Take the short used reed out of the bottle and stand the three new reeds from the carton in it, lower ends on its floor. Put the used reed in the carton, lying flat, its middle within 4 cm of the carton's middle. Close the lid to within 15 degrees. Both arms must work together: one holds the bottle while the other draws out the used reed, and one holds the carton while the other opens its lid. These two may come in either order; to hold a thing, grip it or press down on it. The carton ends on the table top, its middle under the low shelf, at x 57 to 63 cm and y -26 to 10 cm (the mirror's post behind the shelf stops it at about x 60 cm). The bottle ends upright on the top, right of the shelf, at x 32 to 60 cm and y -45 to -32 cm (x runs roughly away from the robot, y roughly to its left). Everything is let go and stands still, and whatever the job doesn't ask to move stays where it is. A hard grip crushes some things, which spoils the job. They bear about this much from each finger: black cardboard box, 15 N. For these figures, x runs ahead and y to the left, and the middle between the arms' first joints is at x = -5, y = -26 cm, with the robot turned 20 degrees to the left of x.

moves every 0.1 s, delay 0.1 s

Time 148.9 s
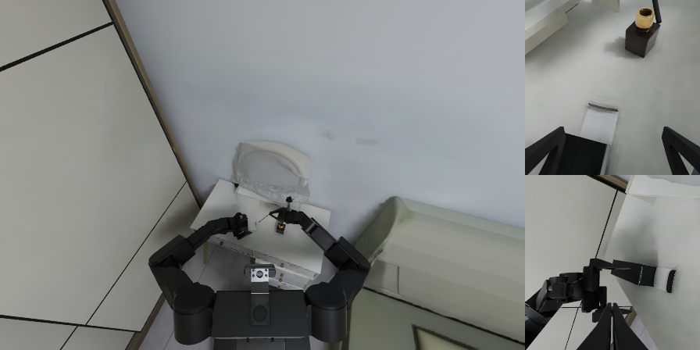C551 R507757384412533534541590517001e605742314 L478783380574562527529507404088e387733318

R494499498495506506499e489521489 L474505515496505504500
R495498498496505506499e488522489 L479505512496504504500
R495497500497507506499 L484504507496505503500e505494509
R496499499496505505499 L487502510498504502500e507496509
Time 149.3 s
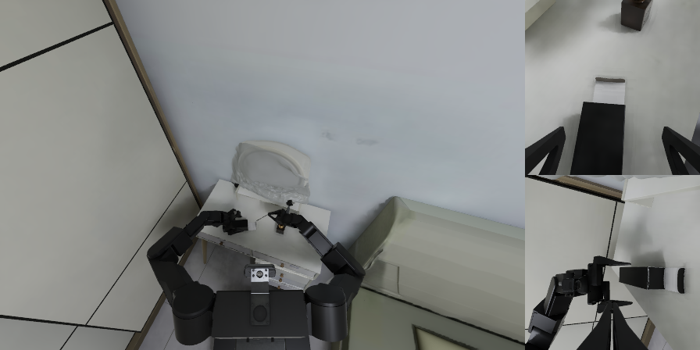C551 R505758384414529542535594505001e601749310 L467784382572568513516503401088e387726323

R497497499497503505499 L492502509498503501500
R498498500498503504499e489516491 L499498510499502500500
R498500499498503503499e488517491 L503497508499502499500
R495500499495508507499 L506499504
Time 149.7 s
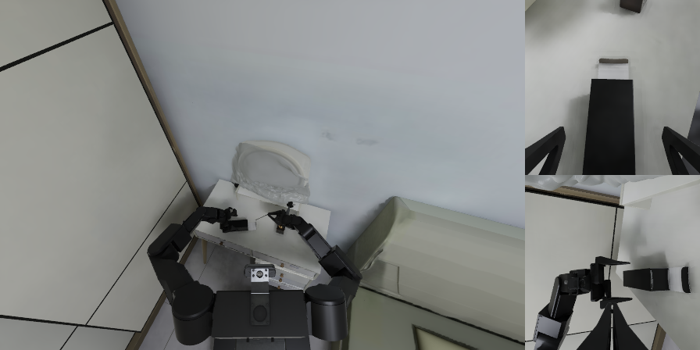C551 R505758384415527546530595499001e598754307 L461785385570571508511501401088e388724325

R495500500492511509499 L507500503
R493499499491512511499 L509500501
R492500498491512511499e464534479 L510500501
R494498498495506507499e472525484 L510500501
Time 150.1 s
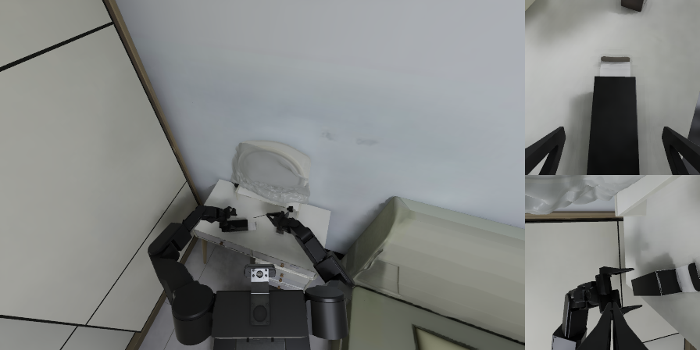C551 R504760385421525557519597484001e592761302 L461785385570571508511501401088e388724325

R495495498499502505499 L508499500
R502497501 L502500500
R503497502
R503497502
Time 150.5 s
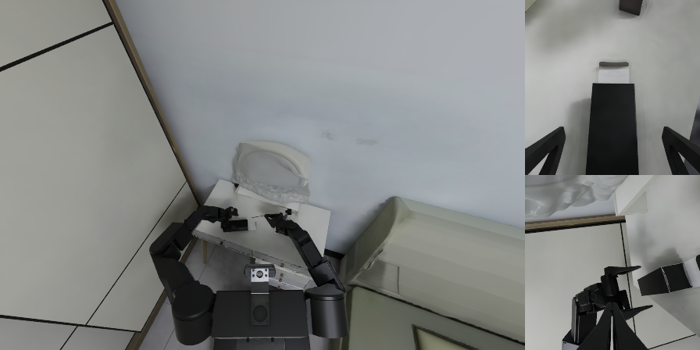C551 R501760383422523558513597479001e585768298 L463785385570571507510500400088e389724326

R503497502
R503498502
R502499501
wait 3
L508509501
L515519503
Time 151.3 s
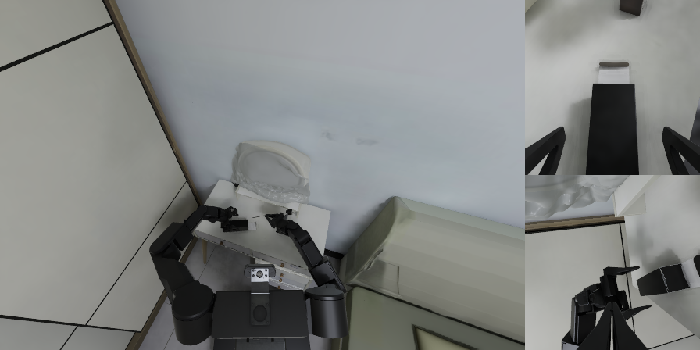C551 R502760383422523559513597479001e586767298 L463785386571570508510501401088e390724326

L521525501
L522526498
L510523495499500501495
L502518495498500501495
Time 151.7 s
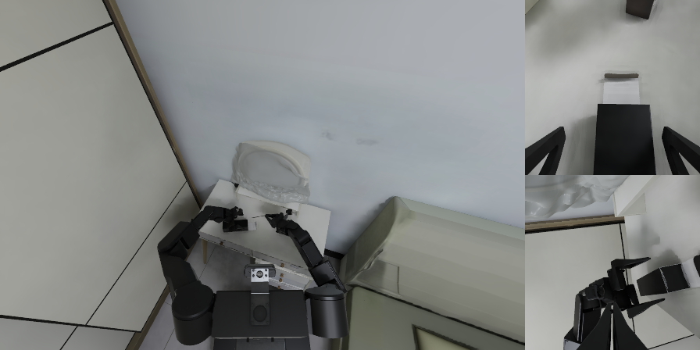C551 R502760383422523559513597479001e586767298 L470791388571570509510502401087e395727329

L498510496499500501495
L499507497499500501495
L502505495499501500495
L502505495499501500495
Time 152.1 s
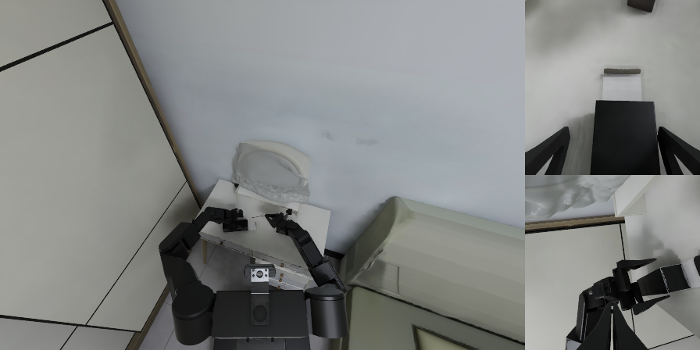C551 R502760384422523559513597479001e586767298 L470793388571570509511502401078e396728330

L501505496499501501495
L501505496499500501495
L502505496499500500495
L502503496500501500495
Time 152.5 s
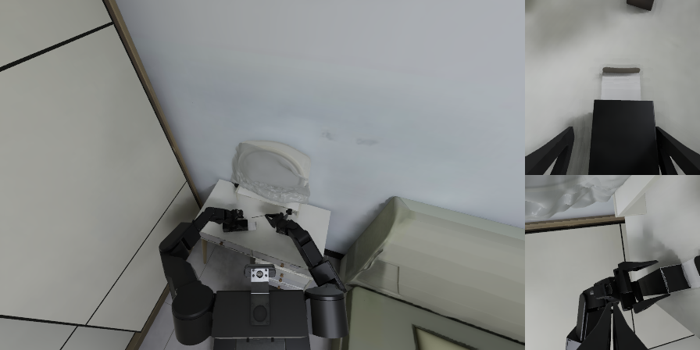C551 R502760384422523559513597479001e586767298 L470794388570570508511501401071e396729330

L501501499500501500495
L501499500500500500495
L501499501500500500495
hold
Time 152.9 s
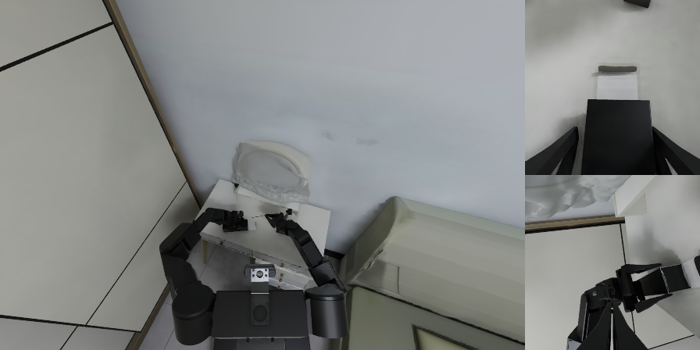C551 R502760384422523559513597479001e586767298 L470795387570571508510501401062e397729329

hold
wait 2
L500499500500500500495
L500500500500500500495
L500500500500500500495
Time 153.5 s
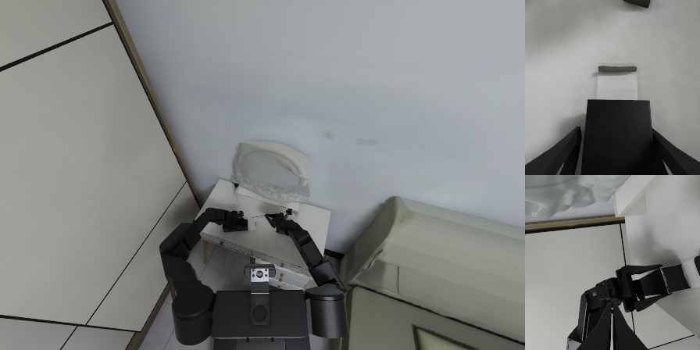C551 R502760384422523559513597479001e586767298 L470795387570571508510501401057e397729329

L499500500500500500495
L499500500500500500495
L500500501500499500495
L499500500500500500495
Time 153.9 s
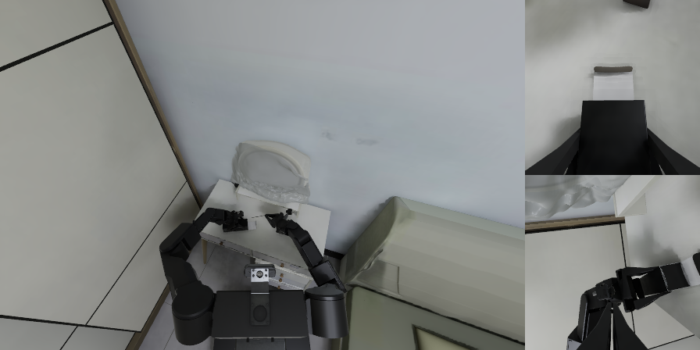C551 R502760384422523559513597479001e586767298 L470795387571570508510501401050e397729329

L500499500500500500495
L499500501500500500495
L499479499500500499508
L499460498
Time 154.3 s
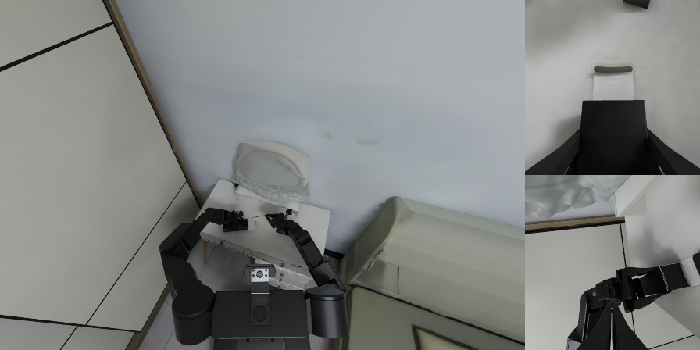C551 R502760384422523559513597479001e586767298 L470794387570571507510499401050e396729329

L496445496503503497500
L490439498505503496500
L489441496504503496500
L492443492503504496500e480482490
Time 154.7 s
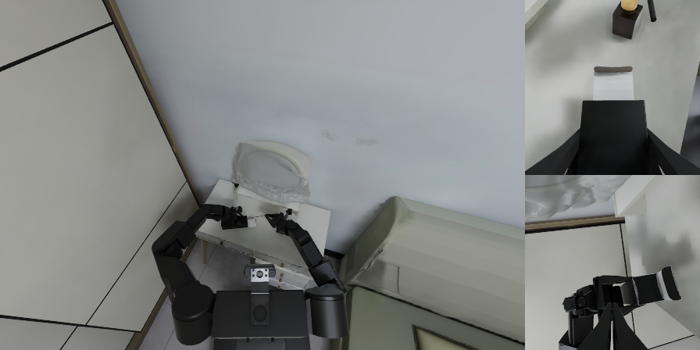C551 R502760384422523559513597479001e586767298 L470777383573568504507498400050e391723328

L494464497503502498500e488491493
L496483501504500498500
L495495501
L495495501
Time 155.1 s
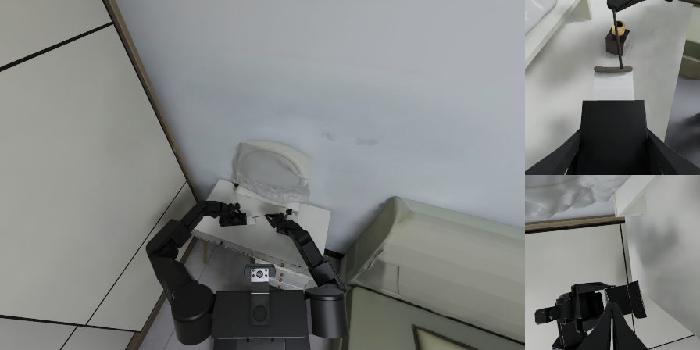C551 R502760384422523559513597479001e586767298 L470766382575566503504499400050e387720326

L494495501
L494495501
L495497501
L498498501
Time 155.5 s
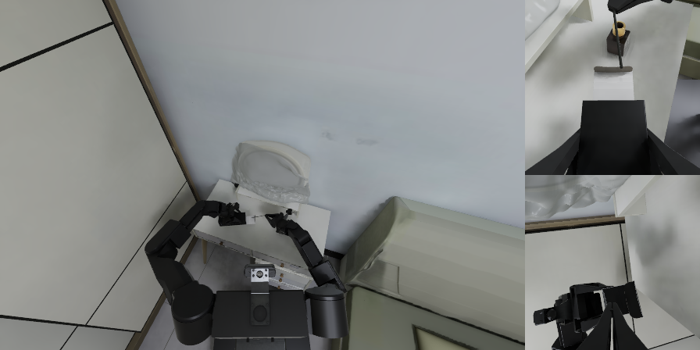C551 R502760384422523559513597479001e586767298 L469765382575565504505500400050e386720325

hold
hold
R495499500501502499499
R490498500501505498499
R485496497501505498499
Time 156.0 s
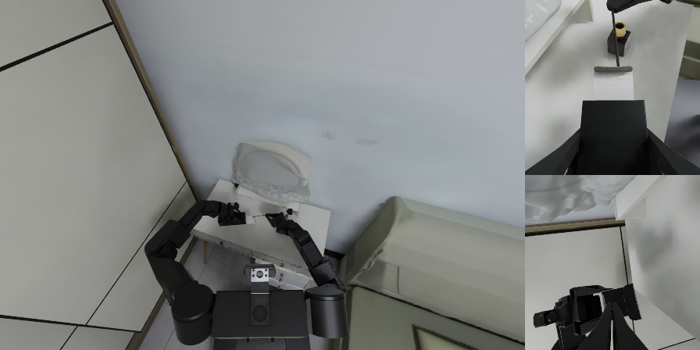C551 R502760384424523560513597480001e586767298 L469765382576565504505500400050e386719325

R480494495502502500499e475512498
R482496494502501500499e477511497
R484500494
R490503495
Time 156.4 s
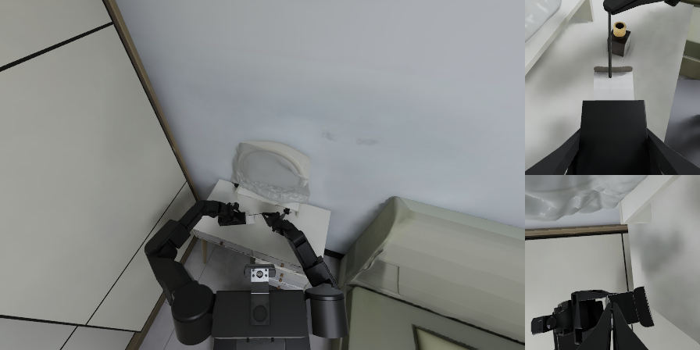C551 R498757385428523565515597482001e579770299 L469765382576565504505500400050e386719325

R490507496
R488506495
R490506496
R492507496
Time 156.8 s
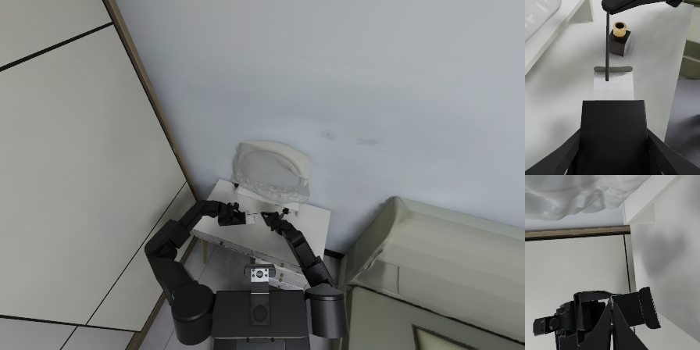C551 R496756385429522566514597483001e577770299 L469765382576565504505500400050e386719325

R494507496
R494507496
R494507496
R495507496
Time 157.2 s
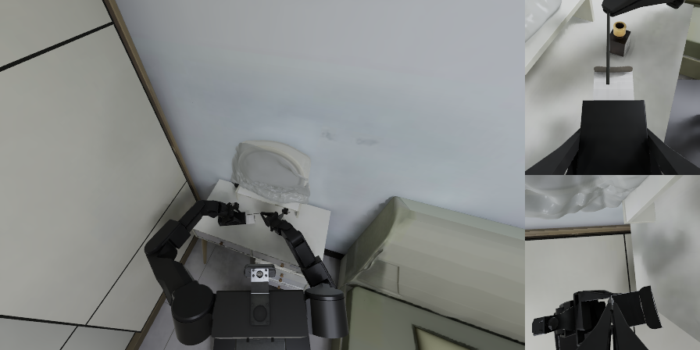C551 R496756385429522566514597483001e577771299 L469765382576565504505500400050e386719325

R498507497
R500505498
R500502500
hold
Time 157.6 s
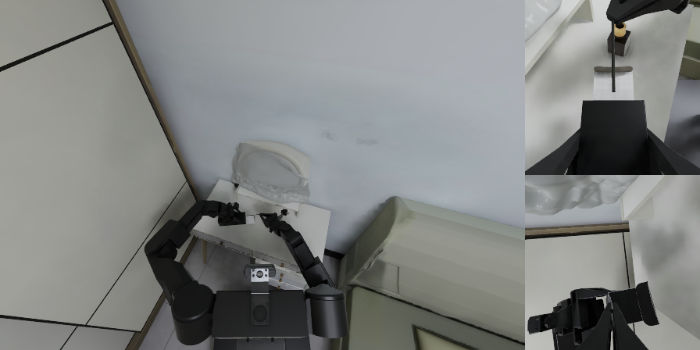C551 R495757384428523566514597482001e576771299 L469765382576565504505500400050e386719325

hold
R497504499
R495506498
R494508498
R496505499
R497502500
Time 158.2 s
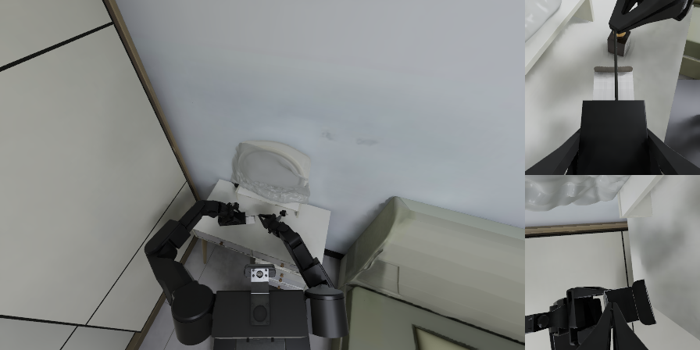C551 R493759383428523566514597482001e575772298 L469765382576565504505500400050e386719325

R498501500
R498501500
R498498500
R498497500
R498494500
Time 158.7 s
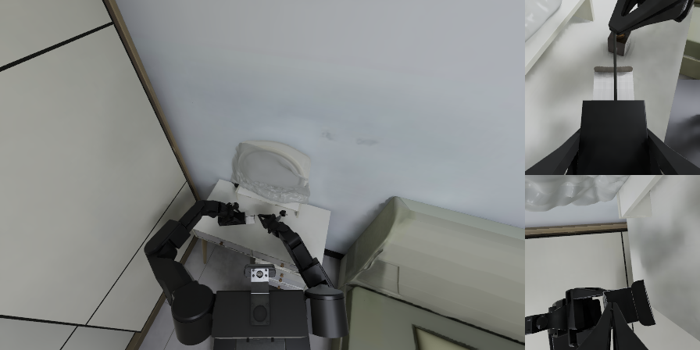C551 R493759383429524566515597481001e575772298 L469765382575566504505501400050e386719325

R499492500
R500491500
R500490501
R500489501
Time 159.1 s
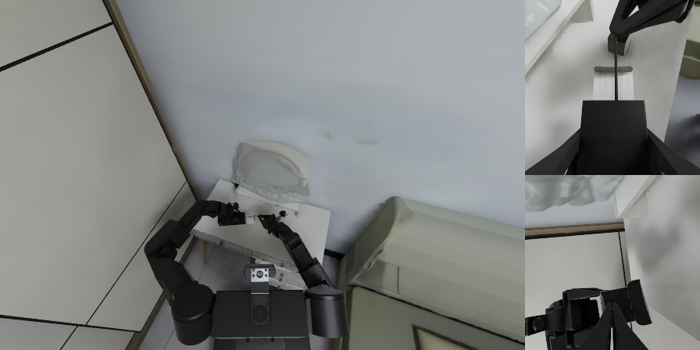C551 R493760383429525566515597480001e574772298 L469765382575566504505501400050e386719325

R500490501
R499490500
R500490501
R500490501
R499492500
R499494500
R499494500
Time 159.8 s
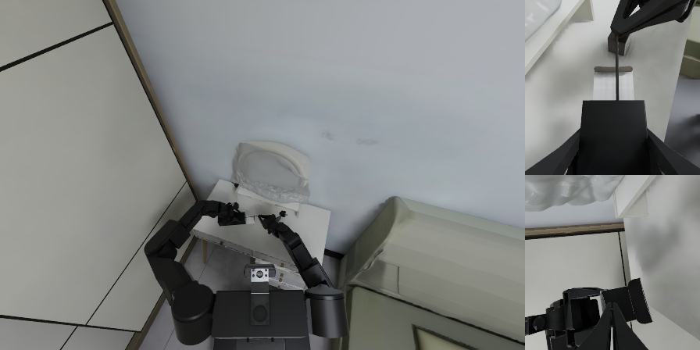C551 R493760383429525566515597479001e574772298 L469765382575566504505501400050e386719325

R500495501
R500496501
R500497501
R500498501
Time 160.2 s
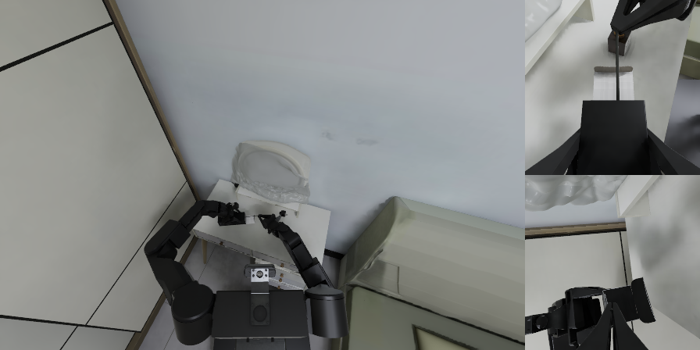C551 R492759383429525566515597480001e574772299 L469765382575566504505501400050e386719325

hold
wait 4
R501500500
R502499500
hold
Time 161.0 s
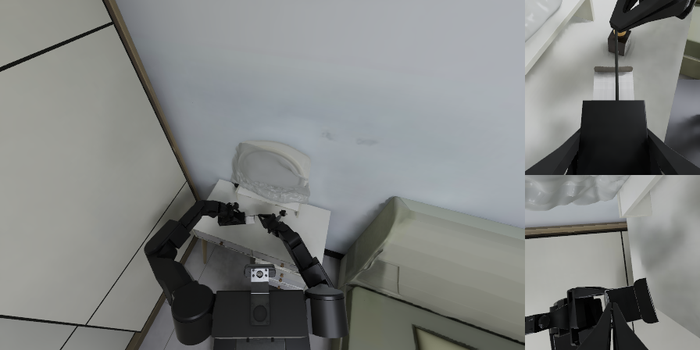C551 R492758383429524566515597480001e574772299 L469765382575566504505501400050e386719325

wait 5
R498502500
R497505500
R497506500
R496507501
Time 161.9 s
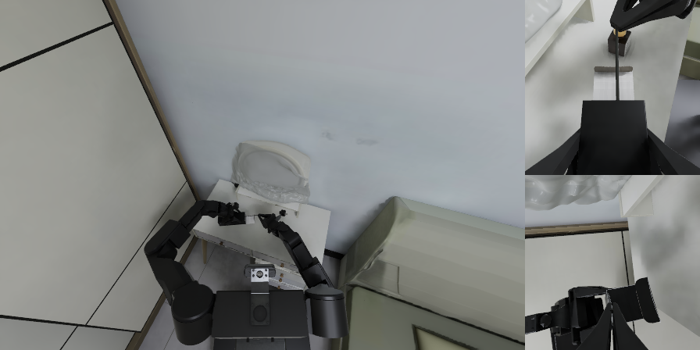C551 R492757383428523566514597481001e574772299 L469765382576565504505501400050e386719325

R493508500
R491508499
R491507499
R494507500
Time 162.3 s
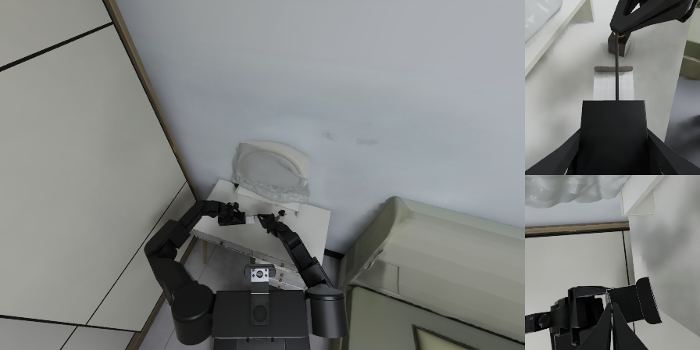C551 R491758383428523566514597482001e574772299 L469765382576565504505501400050e386719325

R496507500
R496506500
R496507500
R496507500
R498506500
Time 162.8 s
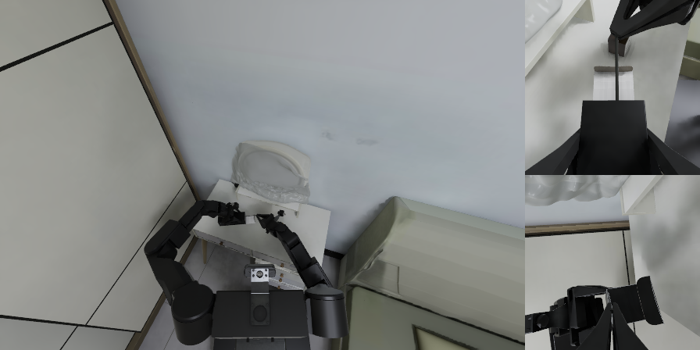C551 R490758383428523566514597482001e573772299 L469765382576565504505501400050e386719325

R501506500
R501505500
R501504500
R501503500
hold
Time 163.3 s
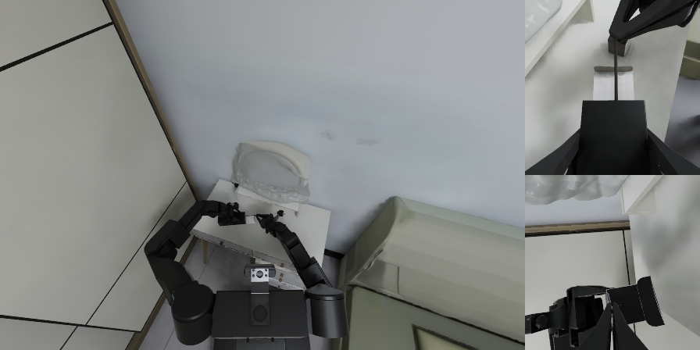C551 R489758383428523566514597482001e572772299 L469765382576565504505501400050e386719325

hold
R495502499
R490503499
R483504498
R481504498
R481504498
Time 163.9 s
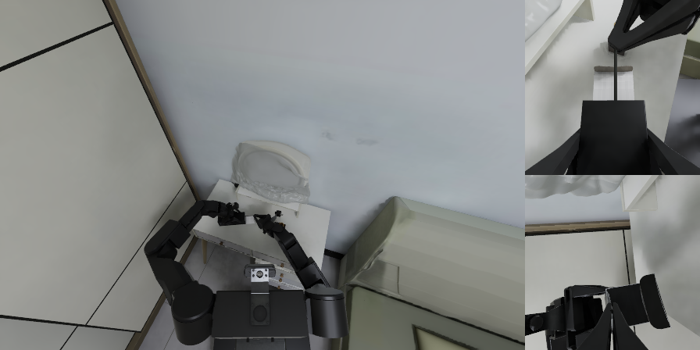C551 R485759383429523566514597482001e569773300 L468765382575566504505501400050e386719325

R483504498
R489507499
R494510498
R499511499
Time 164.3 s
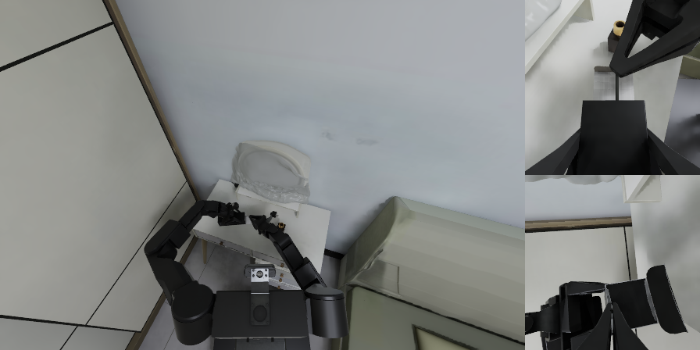C551 R480760382428522566513598483001e565774300 L469765382575566504505501400050e386719325

R501513499
R504513499
R506513499497500498499
R509512498497500499499
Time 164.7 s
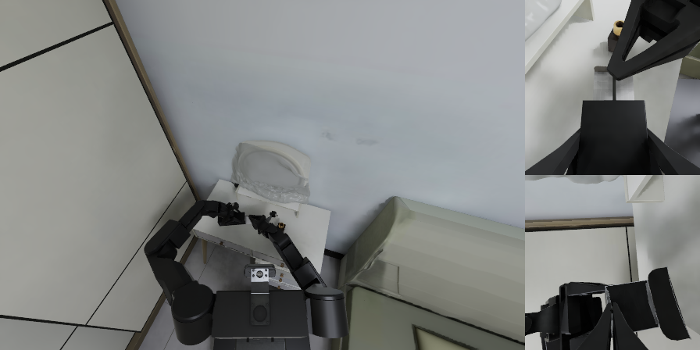C551 R479760383428520566513598484001e565774300 L469765382575566504505501400050e386719325

R512511499497501499499
R515510499498501499499
R516510498497501499499
R519510499497501498499
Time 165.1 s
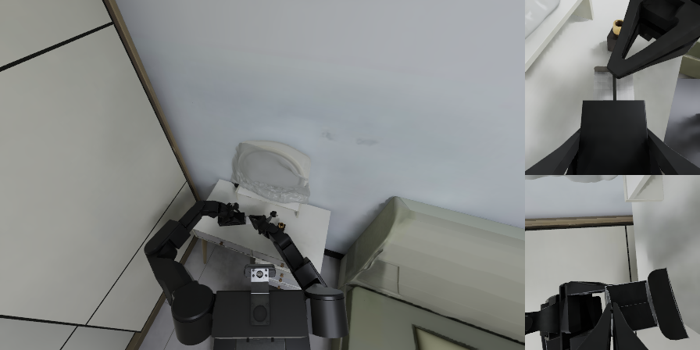C551 R480760383427521565513598484001e566773300 L468765382575566504505500400050e386720325

R519509498
R522508499e512501489
R523505500e512501489
R523499502
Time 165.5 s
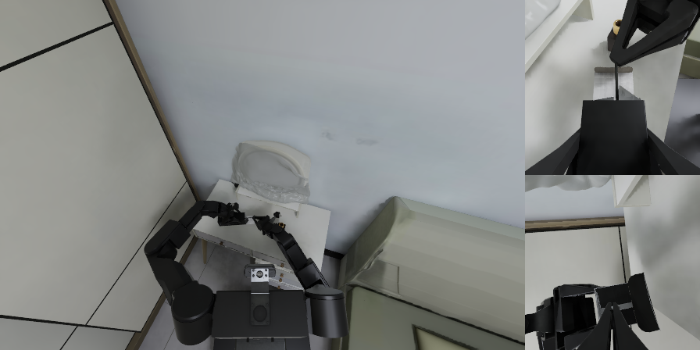C551 R486763382428524564515597481001e570773299 L468765382575566504505501400050e386720325

R523497502
R519496499
R514496496
R508496491
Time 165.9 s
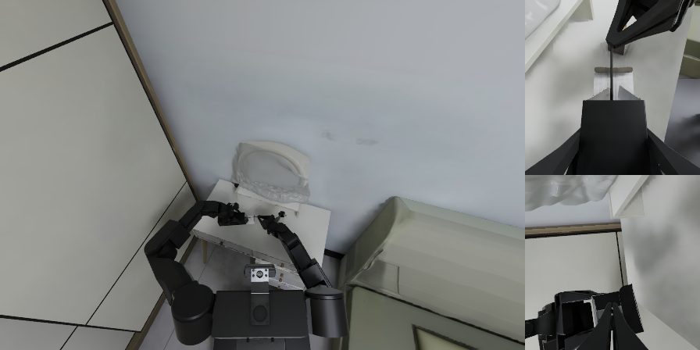C551 R492764384429525565516597480001e573773297 L468765382575566504505501400050e386720325

R507496490
R508496488
R509496486
R508496490
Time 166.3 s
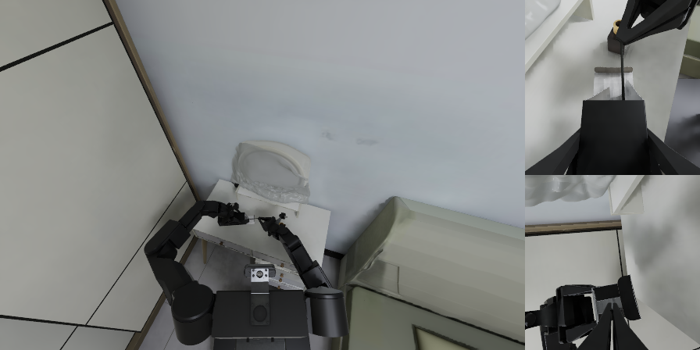C551 R493763381428525565516597480001e575773295 L468765382575566504505501400050e386720325

R507495491
R507494492
R508496490
R507497490
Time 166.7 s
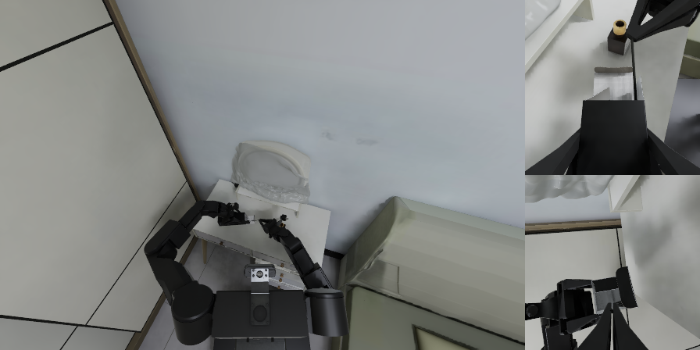C551 R494763378428525565516597481001e576774292 L469765382575566504505501400050e386720325

R506497489
R505496489
R505496492
R504496495
